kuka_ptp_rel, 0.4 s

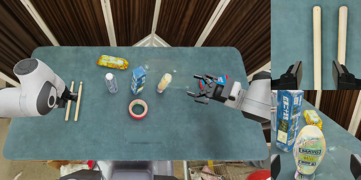R joints -46 20 18 -130 74 109 161, 533 -293 181, 42 86 -31, 91 -40 12, 85. L joints -7 -1 14 -149 1 148 138, 432 303 123, 0 0 -100, -6 100 0, 38. Camera 220 -35 847, 37 2 -93, 7 -100 1

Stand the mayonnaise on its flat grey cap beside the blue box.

R: PTP_REL {A1 0.12, A2 0.20, A3 -0.18, A4 0.13, A5 -0.13, A6 -0.15, A7 -0.16}
R: GRIP(85.0)
